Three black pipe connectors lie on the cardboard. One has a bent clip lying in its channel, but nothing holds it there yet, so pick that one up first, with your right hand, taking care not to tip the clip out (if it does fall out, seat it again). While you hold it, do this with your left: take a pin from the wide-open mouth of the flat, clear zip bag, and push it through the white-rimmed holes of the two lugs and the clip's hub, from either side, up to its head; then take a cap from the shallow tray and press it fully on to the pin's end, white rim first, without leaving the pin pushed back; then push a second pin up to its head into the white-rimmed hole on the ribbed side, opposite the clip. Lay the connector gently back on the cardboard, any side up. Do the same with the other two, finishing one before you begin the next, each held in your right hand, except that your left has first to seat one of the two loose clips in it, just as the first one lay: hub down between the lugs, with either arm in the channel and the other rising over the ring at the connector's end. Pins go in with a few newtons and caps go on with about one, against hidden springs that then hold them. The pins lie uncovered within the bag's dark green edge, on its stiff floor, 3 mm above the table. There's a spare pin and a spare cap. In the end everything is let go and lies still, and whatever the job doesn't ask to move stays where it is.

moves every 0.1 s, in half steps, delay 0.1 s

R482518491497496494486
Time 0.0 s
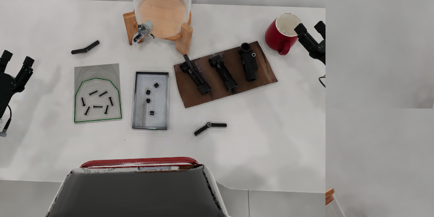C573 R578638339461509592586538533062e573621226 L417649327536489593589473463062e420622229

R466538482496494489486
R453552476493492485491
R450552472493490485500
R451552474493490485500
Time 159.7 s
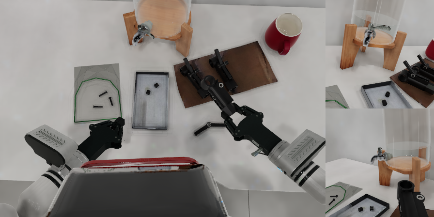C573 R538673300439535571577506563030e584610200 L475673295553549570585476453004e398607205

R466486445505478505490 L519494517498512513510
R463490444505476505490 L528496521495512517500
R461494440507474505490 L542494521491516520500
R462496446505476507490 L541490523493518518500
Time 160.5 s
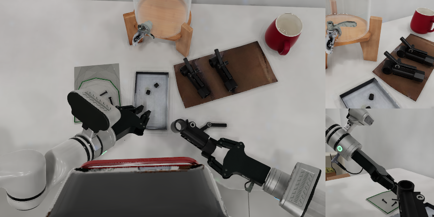C573 R523670278417525551553505585030e585610202 L488673301552566554578490438016e395600252

R457496443505474507490 L550512493491518518500
R460498446505476507490 L547512491491516518500e560488560
R460496448505476507490 L548518483491516518500e563498546
R457498443505474507490 L550528471489516518500
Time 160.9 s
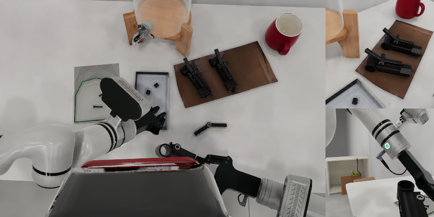C573 R515670266408519535536503593030e585612206 L498675300548577542570495429016e407596268

R460498446505476507490e484514515 L547526469491516516500
R471496463505484505490e485512509 L545524469493516516500
R480496479505490503490 L538524473495514515500e559508514
R485498484502492502490 L534522474494512511500e549514503
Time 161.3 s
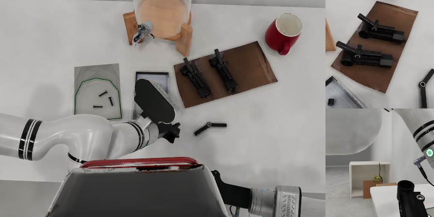C573 R509669256404515522523501597030e583614209 L506680295543584533564497423016e420595275

R487498484500494502490 L526518477494508509500
R490498488502494502490 L521514482496508509500
R493498493 L513506492499504504500
R496498499518496499490 L509506494498502502500
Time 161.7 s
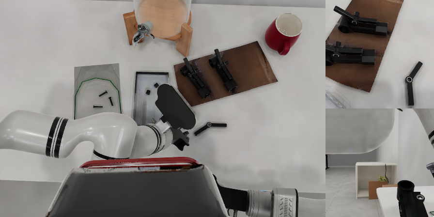C573 R507669254403515518519500598030e583614210 L512684290539588527558499418016e429596276

R496498499532496496490 L509508494499502504500
R498498500532496496490 L513508492497504505500e517510495
R498498500531496494490 L512506490497504505500e515510495
R498498502531496494490 L508508490497502505500
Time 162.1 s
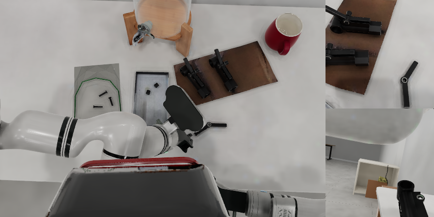C573 R506669253403514518515482597030e583615211 L514685289538589525555500417016e432597276

R498498502531496494490 L508508490499504504500
R498498502520498498490 L508504497
R498498500550494493490 L502502498
R498498500589488484490
